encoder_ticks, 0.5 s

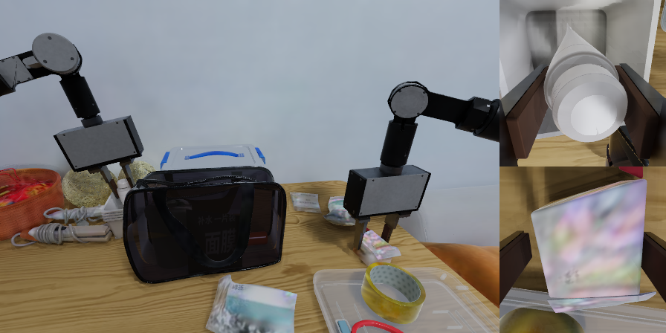R joints 24 72 -1 -78 111 101 49, 534 -257 44, 0 0 -100, 22 -98 0, 59. L joints -31 66 0 -75 -119 98 -70, 617 306 111, 4 -19 -98, 24 -95 20, 33. Torso joints 237. Base. Camera 119 1 389, 92 1 -39, 2 -100 1
2317,2863,2039,1158,3308,3192,2604,59,1693,2804,2051,1198,689,3165,1250,33,237,0,0,2048

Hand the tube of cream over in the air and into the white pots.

2315,2863,2038,1156,3307,3190,2604,59,1699,2801,2052,1188,693,3158,1247,0,237,0,0,2048
